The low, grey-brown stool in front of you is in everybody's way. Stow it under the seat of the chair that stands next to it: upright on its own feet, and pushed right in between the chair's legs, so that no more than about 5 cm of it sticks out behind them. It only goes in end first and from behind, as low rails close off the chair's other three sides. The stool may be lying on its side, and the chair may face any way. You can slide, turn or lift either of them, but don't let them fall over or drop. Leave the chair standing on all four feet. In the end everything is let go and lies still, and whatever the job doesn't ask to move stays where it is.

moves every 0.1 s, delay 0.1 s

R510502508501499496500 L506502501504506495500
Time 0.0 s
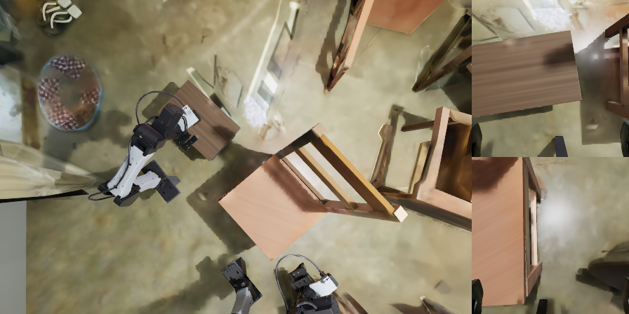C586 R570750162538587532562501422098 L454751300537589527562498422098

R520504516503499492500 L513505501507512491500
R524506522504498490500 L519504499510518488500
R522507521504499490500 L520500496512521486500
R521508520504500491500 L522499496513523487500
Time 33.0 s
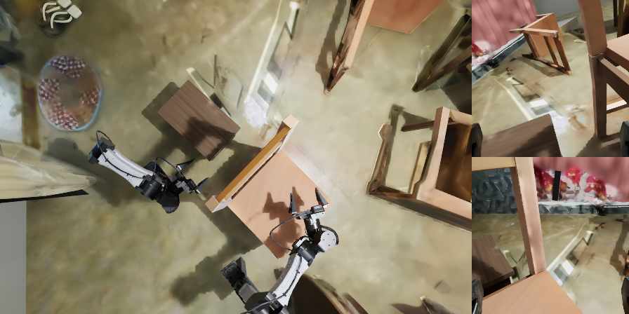C586 R568761237478508597598503521098 L459779264574516566562522425097

L489487533479483488500
L487487531480483488500
L494489519486489491500
L494489516487490491500
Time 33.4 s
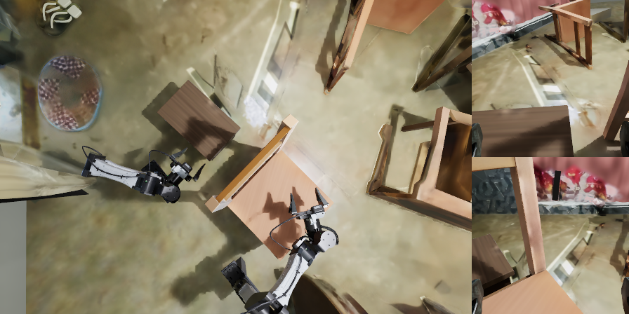C586 R568761237478508597598503521098 L454777274562521576577504436097

L493490516489490493500
L492488517489489494500
L496489511492493495500
L498490509493494495500
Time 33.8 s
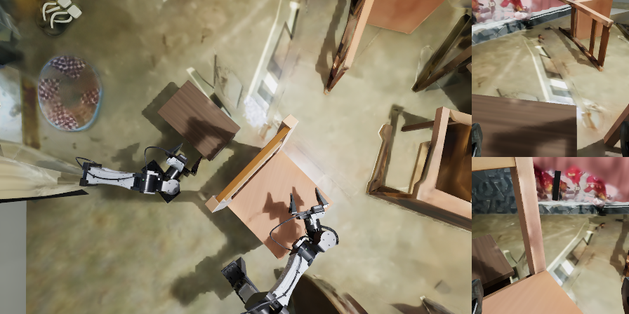C586 R568761237478508597598503521098 L451775280555525580583495445097

L498493508493494497500
L497492509494494498500
L499491508494494498500
L499492507495495498500
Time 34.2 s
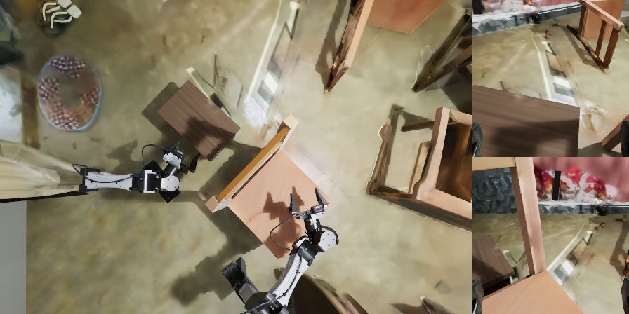C586 R568761237478508597598503521098 L449774282550529582586490450097

L499493507495495498500
L499493507496495498500
L500492506496496499500
L502493504497497500500
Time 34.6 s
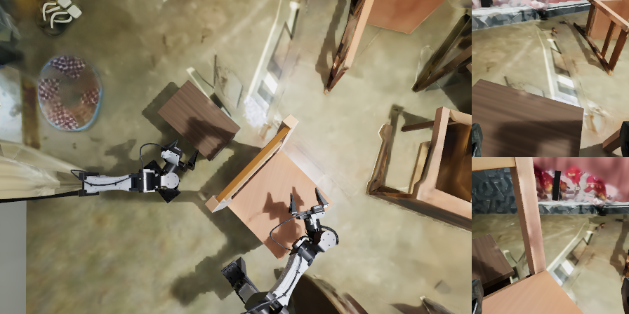C586 R568761237478508597598503521098 L447774284547530583588487455097

L503494503
L504495502
L504494502
L503494502
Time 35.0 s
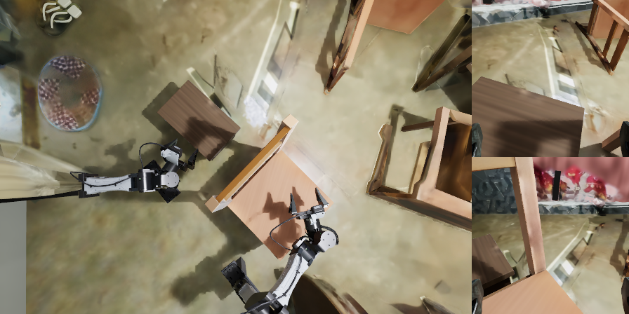C586 R568761237478508597598503521098 L447774284547531583588487455097

L503494502
L502496501
L502498501
hold
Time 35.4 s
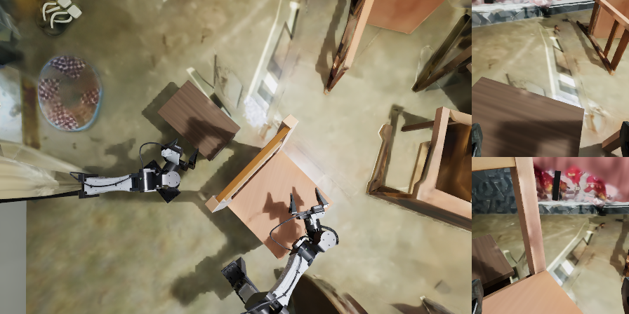C586 R568761237478508597598503521098 L448773285546532583589487456097

hold
hold
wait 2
L492496509496493498500
L484493518491487497500
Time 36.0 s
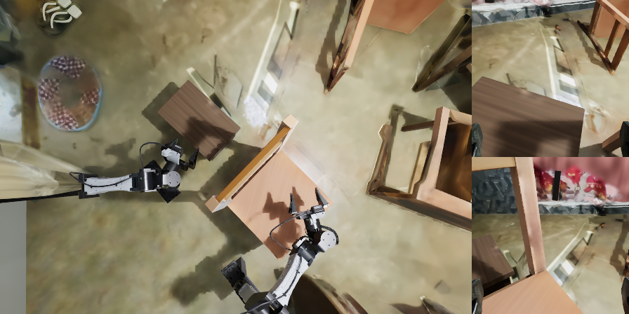C586 R568761237478508597598503521098 L447772286544533584590487458097

L480492522487483496500
L482493521485483495500
L485495520484484494500
L487496521483484494500
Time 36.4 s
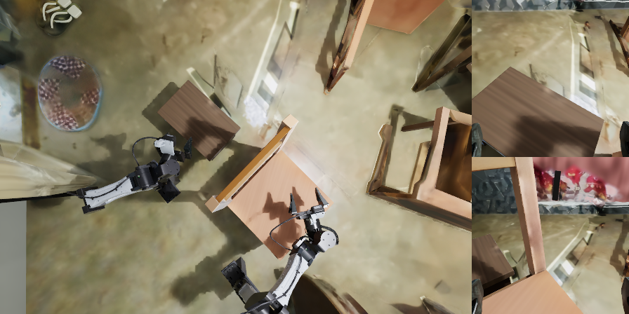C586 R568761237478508597598503521098 L438768296521546586597479487097

L489497522482486493500
L492498523482486493500
L494500526481488493500
L495502529480488492500
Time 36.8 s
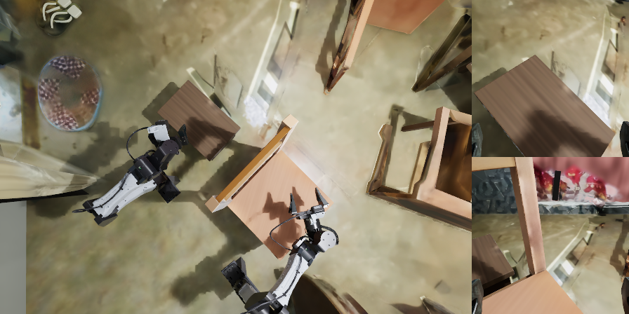C586 R568761237478508597598503521098 L434766305507559580596476510097

L496505532480490492500
L498508533480492491500
L501508523486496492500
L501509523487497491500
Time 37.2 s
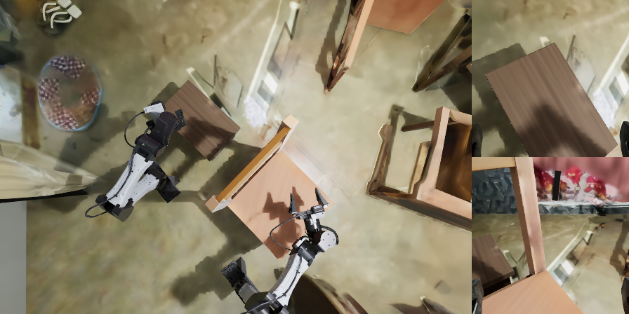C586 R568761237478508597598503521098 L431768319499576565592475529097

L498509526487497491500
L497512529486497492500
L497518528486499492500
L497518528487500492500
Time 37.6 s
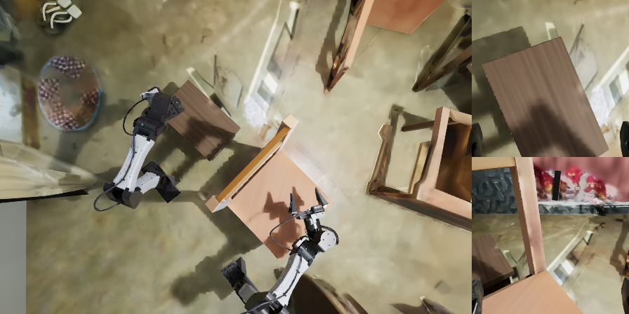C586 R568761237478508597598503521098 L427773331502585552587473542097

L496520530487500492500
L499515520490502493500
L499517519491502493500
L497519521491503492500
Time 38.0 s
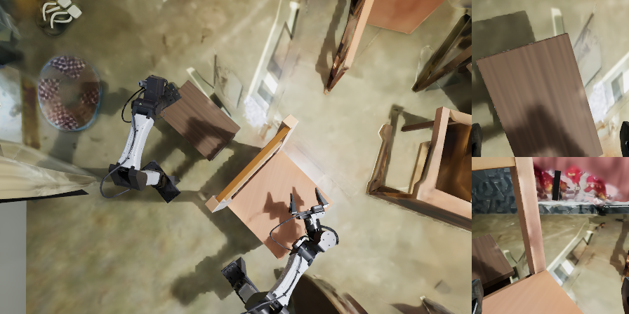C586 R568761237478508597598503521098 L424779341506590542583472548097

L494525527489502491500
L497522518490503493500
L498523517492503493500
L497522519493503492500
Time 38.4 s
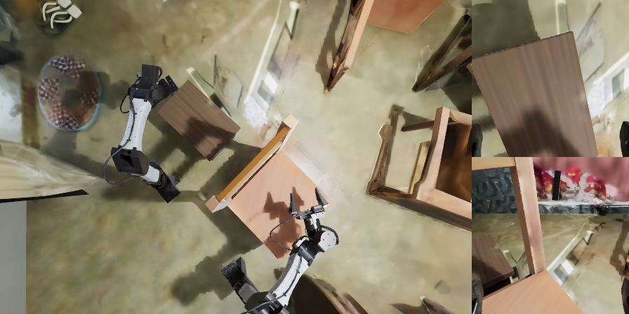C586 R568761237478508597598503521098 L422786348511594533581472552097

L493528523491503491500
L495526517492503492500
L497527515493504491500
L497527516494504490500
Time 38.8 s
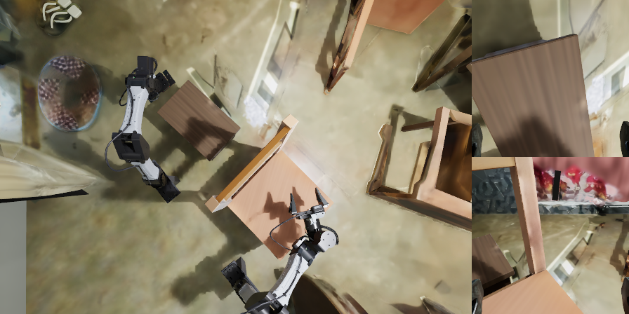C586 R568761237478508597598503521098 L418795356518595526578470555097

L494532519493504490500
L496529512493504491500
L498530511493504491500
L498530512494504490500
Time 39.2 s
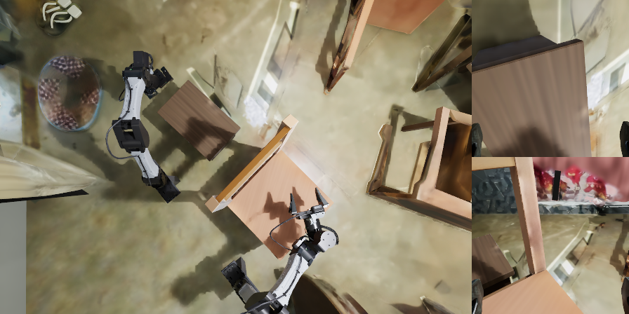C586 R568761237478508597598503521098 L414805362526595518576468557097

L496535515494504489500
L497532508494504491500
L498533507495504490500
L499532508496504489500
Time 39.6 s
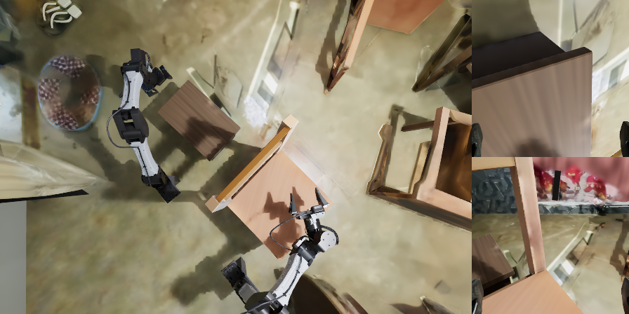C586 R568761237478508597598503521098 L411816367534593512573465559097

L498538509495504488500
L499533504495504490500
L501535502495504490500
L502534502496504489500
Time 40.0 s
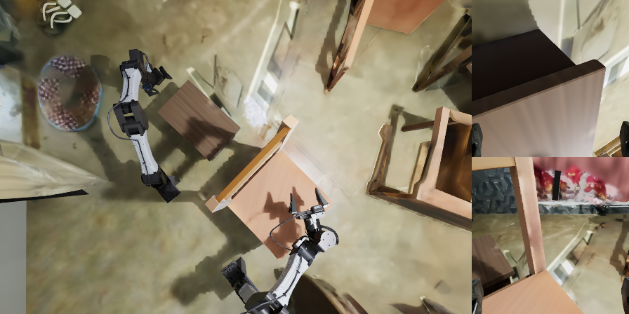C586 R568761237478508597598503521098 L408828370543590507571462560097

L501539503496504488500
L502534499496503489500
L503535497497503489500
L505534496497503489500
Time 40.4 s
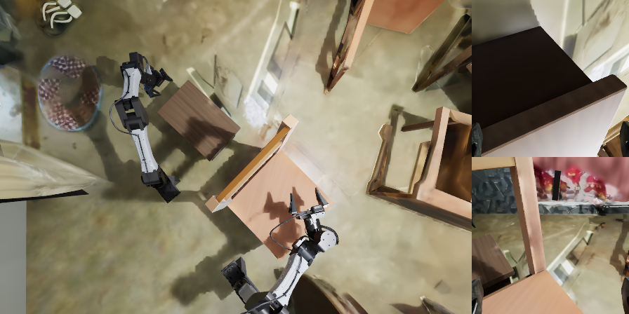C586 R568761237478508597598503521098 L406841371550586503568459561097

L506539496497503487500
L506533494497503489500
L508534490497503489500
L511533489498503489500
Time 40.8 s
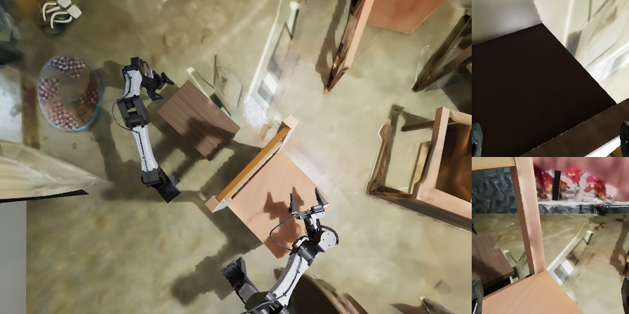C586 R568761237478508597598503521098 L406854370559581498564455562097

L512537488498503488500
L511533488498502489500
L511529487498501490500
L511522489500501491500
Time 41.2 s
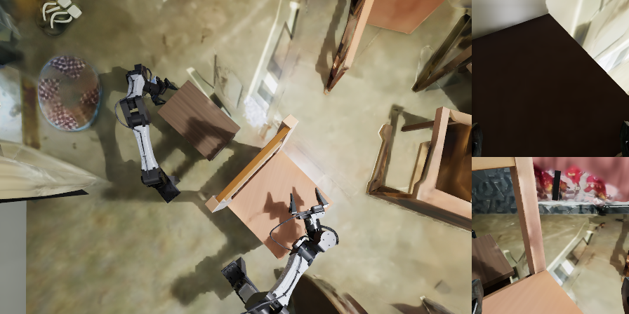C586 R568761237478508597598503521098 L408864367565576495561451562097

L511519489500501492500
L512521485498501492500
L511521482496501492500
L510520482496501493500
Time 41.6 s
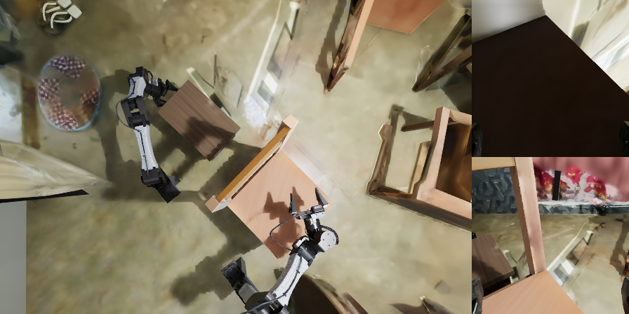C586 R568761237478508597598503521098 L410868366568573496559448562097

L509517484497501494500
L509514486497501494500
L509514485497501494500
L509515485497501494500
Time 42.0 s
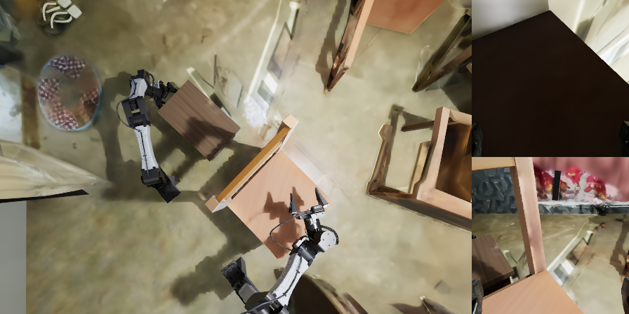C586 R568761237478508597598503521098 L411871364570571495558447562097

L508514487497501495500
L507511488498501495500
L506508490498500496500
L506505492499500496500
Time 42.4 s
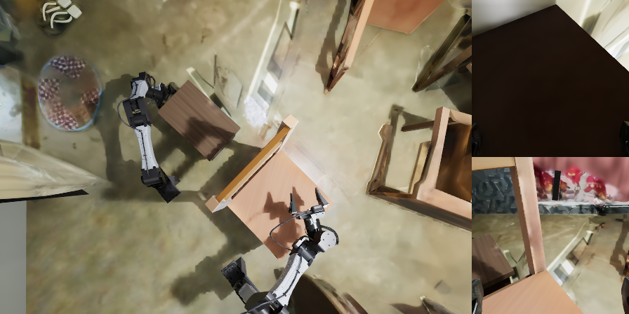C586 R568761237478508597598503521098 L411873363571570494558447562097

L505504492499500496500
L506504491498500496500
L506504491498500497500
L505503493498500497500
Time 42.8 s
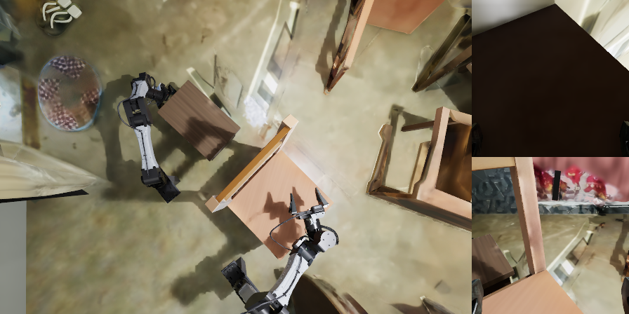C586 R568761237478508597598503521098 L412874362572569494557446563097

L503501496
hold
hold
hold
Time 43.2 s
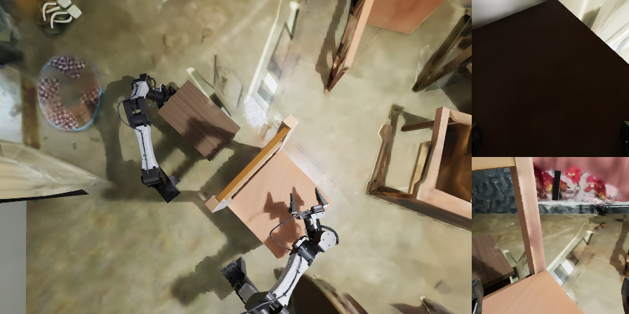C586 R568761237478508597598503521098 L412874361573568494556445562097

L500502499
hold
hold
L499499502
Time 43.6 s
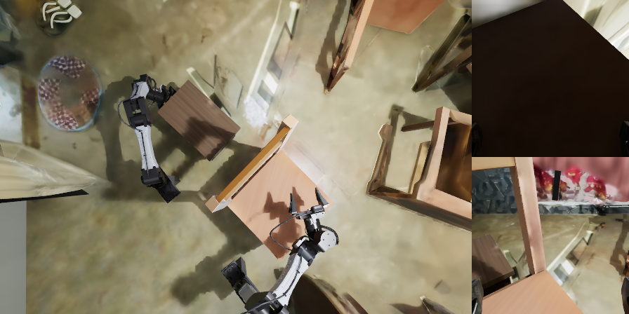C586 R568761237478508597598503521098 L413875361573568493556446563097

L499498503
L499499502
hold
hold
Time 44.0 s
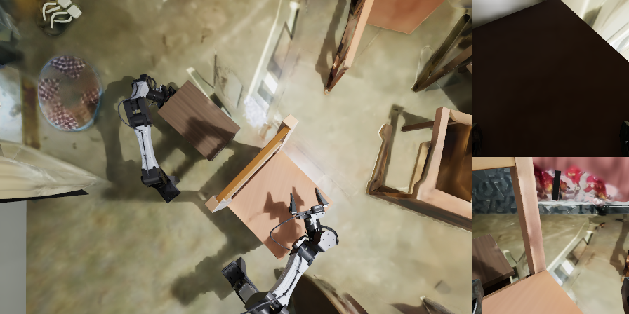C586 R568761237478508597598503521098 L412875361573568494556446563097

hold
L507500494498502498500
L516501487495504496500
L523503483494505495500
L527505482494504494500
L534505478494505494500
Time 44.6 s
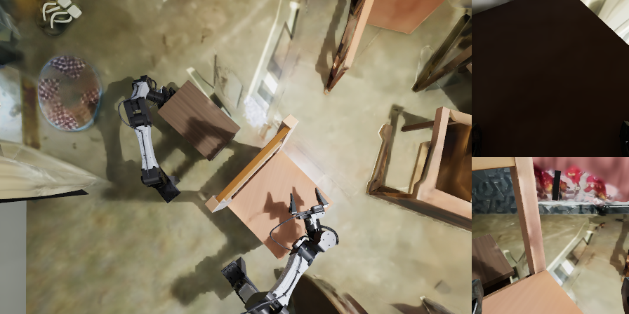C586 R568761237478508597598503521098 L413875359575566490555447564097

L542506472492506493500
L549506467490507492500
L556506462489509491500
L561505460489510491500
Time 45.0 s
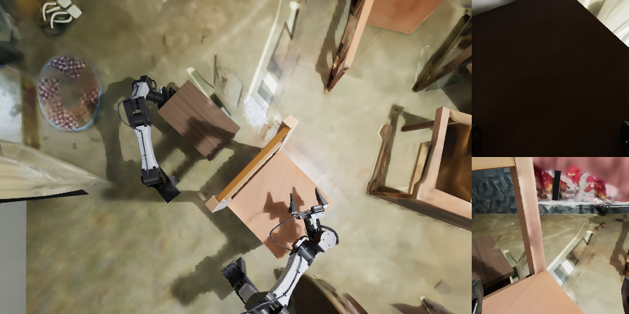C586 R568761237478508597598503521098 L414875359575566492555446564097

L560505461489510491500
L562505458488511491500
L561505457487511492500
L563505455486510492500
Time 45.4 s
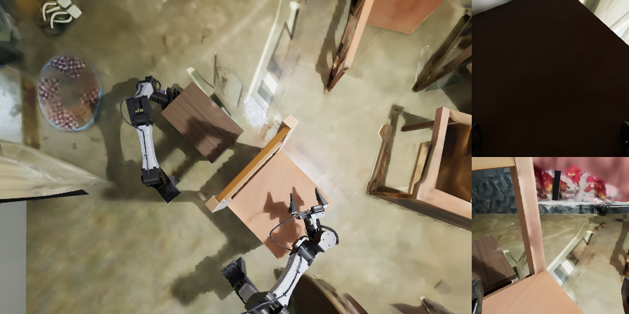C586 R568761237478508597598503521098 L420875357575565488557446562097

L558505457487509492500
L561506455486509492500
L563507452485509492500
L558507453485508492500
